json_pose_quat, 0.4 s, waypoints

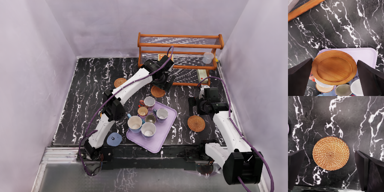R 229 -293 97, 55 5 -83, 8 -100 0, 90. L 361 -74 156, 40 -25 -88, -51 -86 1, 85. Camera -185 0 942, 52 3 -85, 0 -100 -3
{"right": {"position": [0.229, -0.293, 0.097], "rotation": [0.012, -0.956, -0.038, -0.290], "gripper": 0.090}, "left": {"position": [0.361, -0.074, 0.156], "rotation": [0.068, 0.935, -0.257, 0.235], "gripper": 0.085}}

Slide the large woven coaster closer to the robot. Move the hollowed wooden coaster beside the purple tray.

{"left": {"position": [0.391, -0.131, 0.096], "rotation": [0.113, 0.887, -0.357, 0.270], "gripper": 0.080}}
